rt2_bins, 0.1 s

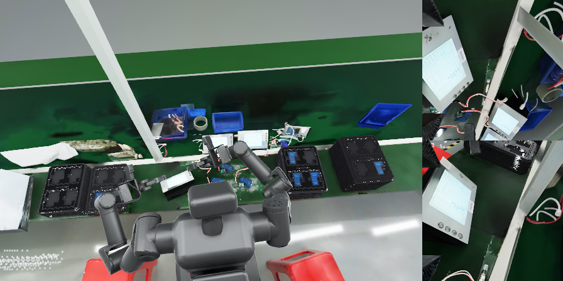R 406 77 129, 4 70 -71, 41 -66 -63, 108. L 361 256 132, 47 -61 -64, -4 -74 67, 108. Camera -118 0 1409, 48 -3 -88, -10 -100 -2

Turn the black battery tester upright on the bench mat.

0 127 133 127 129 131 129 0 127 127 126 128 132 128 0
